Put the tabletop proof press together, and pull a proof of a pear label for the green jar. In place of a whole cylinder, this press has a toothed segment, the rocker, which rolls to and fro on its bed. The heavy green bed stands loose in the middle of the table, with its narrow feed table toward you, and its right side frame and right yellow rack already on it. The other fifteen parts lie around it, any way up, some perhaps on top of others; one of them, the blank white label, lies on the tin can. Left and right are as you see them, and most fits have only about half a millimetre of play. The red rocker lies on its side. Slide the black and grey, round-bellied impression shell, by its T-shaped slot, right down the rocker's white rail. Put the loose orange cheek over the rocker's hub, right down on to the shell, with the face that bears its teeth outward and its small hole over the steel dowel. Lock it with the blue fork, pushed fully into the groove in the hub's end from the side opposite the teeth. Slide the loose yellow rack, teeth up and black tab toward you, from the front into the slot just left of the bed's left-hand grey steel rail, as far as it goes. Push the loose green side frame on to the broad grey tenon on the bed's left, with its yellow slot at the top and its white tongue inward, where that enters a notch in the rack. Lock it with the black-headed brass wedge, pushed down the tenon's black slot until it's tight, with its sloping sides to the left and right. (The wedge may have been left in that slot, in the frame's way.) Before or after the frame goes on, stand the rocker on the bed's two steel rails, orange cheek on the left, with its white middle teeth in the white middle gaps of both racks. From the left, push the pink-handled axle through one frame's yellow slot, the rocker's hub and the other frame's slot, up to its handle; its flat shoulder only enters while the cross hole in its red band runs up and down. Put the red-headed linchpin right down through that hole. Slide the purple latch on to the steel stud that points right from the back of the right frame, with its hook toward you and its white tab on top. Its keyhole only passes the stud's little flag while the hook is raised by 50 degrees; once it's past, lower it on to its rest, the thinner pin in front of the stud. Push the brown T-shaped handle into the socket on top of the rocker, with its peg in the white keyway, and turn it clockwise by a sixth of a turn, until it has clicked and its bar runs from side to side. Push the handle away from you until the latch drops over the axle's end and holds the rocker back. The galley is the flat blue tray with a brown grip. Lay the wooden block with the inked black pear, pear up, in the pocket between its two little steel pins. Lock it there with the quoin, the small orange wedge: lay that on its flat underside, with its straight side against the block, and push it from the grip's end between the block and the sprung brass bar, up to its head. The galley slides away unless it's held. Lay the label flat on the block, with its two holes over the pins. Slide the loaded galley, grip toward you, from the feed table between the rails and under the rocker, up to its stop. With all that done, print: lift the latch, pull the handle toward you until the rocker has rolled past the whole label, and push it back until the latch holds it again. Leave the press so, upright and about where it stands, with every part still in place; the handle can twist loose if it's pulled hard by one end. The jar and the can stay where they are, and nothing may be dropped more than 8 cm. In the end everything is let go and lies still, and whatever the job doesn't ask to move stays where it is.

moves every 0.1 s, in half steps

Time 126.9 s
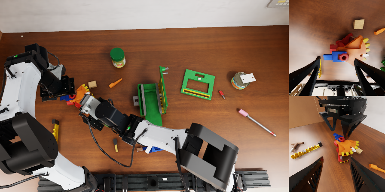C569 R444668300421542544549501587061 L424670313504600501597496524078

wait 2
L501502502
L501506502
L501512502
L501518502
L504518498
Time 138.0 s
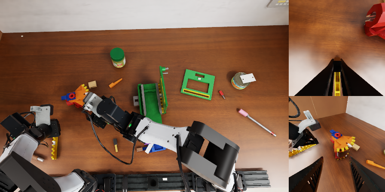C569 R447670304425547546552501585061 L405694291495586550599499512013

R531416565506514508500 L504450505509512509490
R531406565507514510500 L512448503508520507490
R528416555507512510500 L507446510511520510490
R525426548506510508500 L513444514512530512490
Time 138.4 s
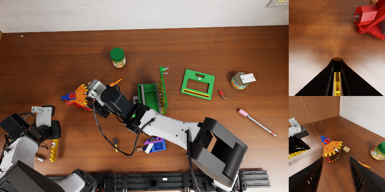C569 R452663313427545551558501582061 L409691289499587549600498505013

R522436536505508506500 L526444512511540510490
R515444526505506506500 L534442511511550508490
R511448519505504506500 L535440514513556509490
R507452514505502506500 L537442518514558511490
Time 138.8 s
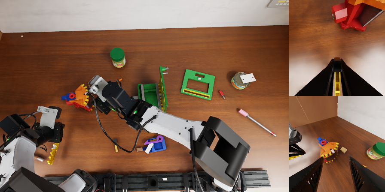C569 R453661315428546552559501580061 L417687285512588546598495483013

R506454513505502506500 L539444517516560510490
R506454513505502506500 L540454514516560510490
R506454513505502506500 L539462512516558510490
R504460509505502506500 L543474511515558508490
